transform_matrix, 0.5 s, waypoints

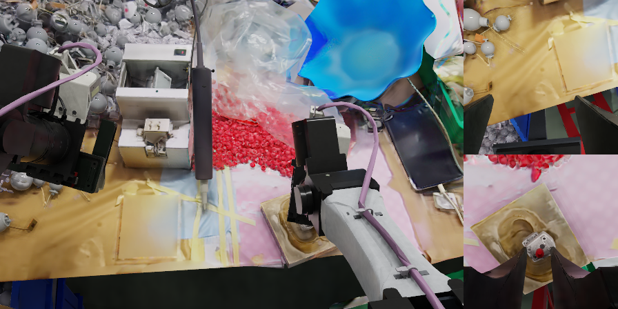R 291 -155 54, 48 0 -88, 0 -100 0, 26. L 250 207 155, 45 -6 -89, -13 -99 0, 87. Camera -64 -85 813, 50 8 -86, 16 -99 0
right matrix: 0.878 -0.004 0.479 0.291 -0.004 -1.000 -0.001 -0.155 0.479 -0.001 -0.878 0.054; gripper: 0.026
left matrix: 0.882 -0.133 0.453 0.250 -0.119 -0.991 -0.058 0.207 0.456 -0.003 -0.890 0.155; gripper: 0.087

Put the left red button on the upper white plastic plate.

right matrix: 0.808 -0.015 0.589 0.292 -0.032 -0.999 0.019 -0.171 0.588 -0.034 -0.808 0.112; gripper: 0.065
left matrix: 0.881 -0.135 0.453 0.250 -0.120 -0.991 -0.063 0.207 0.457 0.001 -0.889 0.155
